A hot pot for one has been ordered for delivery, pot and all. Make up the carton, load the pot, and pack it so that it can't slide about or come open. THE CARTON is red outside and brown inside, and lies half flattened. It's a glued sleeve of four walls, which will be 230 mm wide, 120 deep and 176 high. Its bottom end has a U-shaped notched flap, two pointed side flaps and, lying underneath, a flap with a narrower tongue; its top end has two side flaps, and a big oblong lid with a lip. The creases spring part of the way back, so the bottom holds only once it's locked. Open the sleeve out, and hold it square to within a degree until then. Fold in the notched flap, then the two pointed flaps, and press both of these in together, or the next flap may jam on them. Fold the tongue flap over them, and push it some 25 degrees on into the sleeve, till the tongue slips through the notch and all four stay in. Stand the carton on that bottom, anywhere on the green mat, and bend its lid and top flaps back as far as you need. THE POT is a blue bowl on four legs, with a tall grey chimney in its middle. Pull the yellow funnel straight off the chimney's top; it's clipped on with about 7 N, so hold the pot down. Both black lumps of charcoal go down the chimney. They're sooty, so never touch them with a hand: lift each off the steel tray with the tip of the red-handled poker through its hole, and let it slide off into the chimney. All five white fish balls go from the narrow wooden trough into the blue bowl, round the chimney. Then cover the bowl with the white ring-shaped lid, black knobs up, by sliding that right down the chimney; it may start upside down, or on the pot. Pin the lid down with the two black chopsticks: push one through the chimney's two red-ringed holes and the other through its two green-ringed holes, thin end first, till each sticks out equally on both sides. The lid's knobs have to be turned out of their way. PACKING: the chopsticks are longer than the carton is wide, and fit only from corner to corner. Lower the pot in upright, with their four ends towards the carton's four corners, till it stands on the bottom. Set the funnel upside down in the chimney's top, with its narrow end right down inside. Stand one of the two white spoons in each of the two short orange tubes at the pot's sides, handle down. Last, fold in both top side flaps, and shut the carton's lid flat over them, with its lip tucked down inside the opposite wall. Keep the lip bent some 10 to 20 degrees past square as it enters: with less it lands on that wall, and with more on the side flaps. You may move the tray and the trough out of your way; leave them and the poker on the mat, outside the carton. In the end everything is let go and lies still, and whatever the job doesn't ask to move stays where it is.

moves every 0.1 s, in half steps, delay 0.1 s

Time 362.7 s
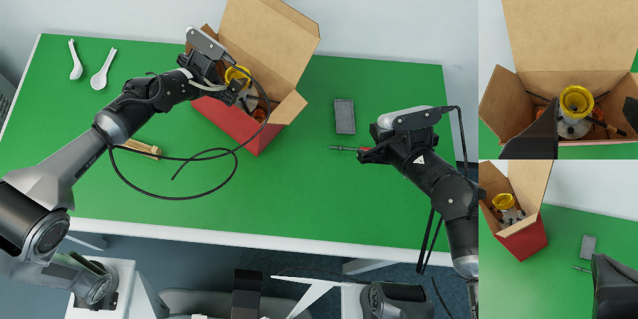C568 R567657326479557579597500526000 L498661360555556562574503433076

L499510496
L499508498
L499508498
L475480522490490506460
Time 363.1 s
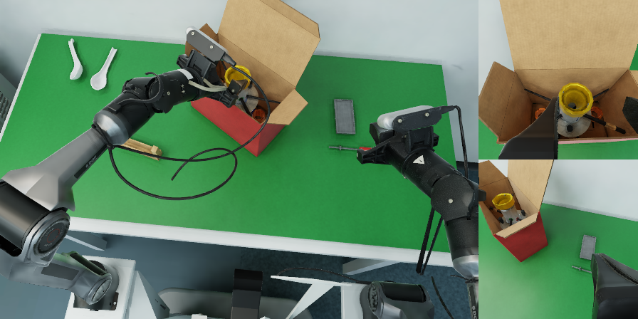C568 R567657326479557579597500526000 L498662360555557561574502432076

L453450545483480510460
L438436562480468513460
L431440565479462517460
L437484566475464518471
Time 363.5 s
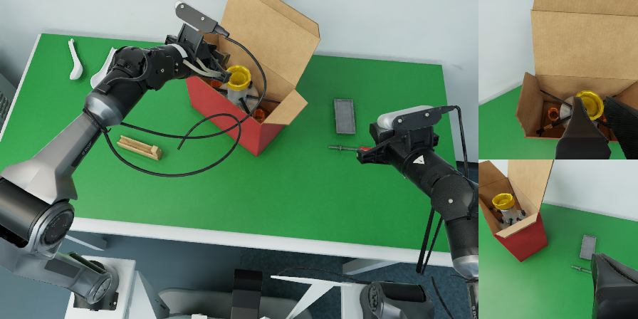C568 R567657326479557579597500526000 L492652367546563563580501440020

L440520569470468519489
L458534551476478514500
L467558537483484510500
L473572530490488508500
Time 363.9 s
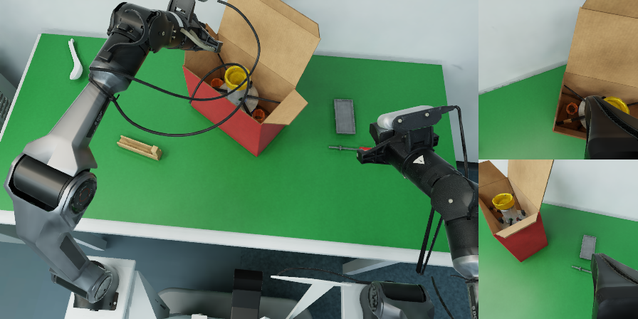C568 R567657326479557579597500526000 L484652376531574560588500453000

L484560523495492505500
L480554530497494503500
L475544539
L465530555
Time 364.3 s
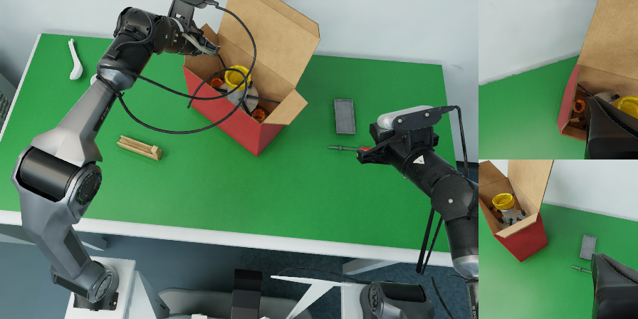C568 R567657326479557579597500526000 L481660379528576558590500457000

L460520566
L459526562
L458542551
L466560536
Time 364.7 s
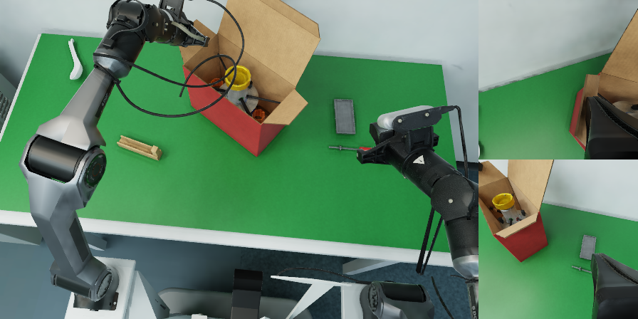C568 R567657326479557579597500526000 L475664388527576558590500457000

L474570528
L481518518
L487462511
L465434514498494499500
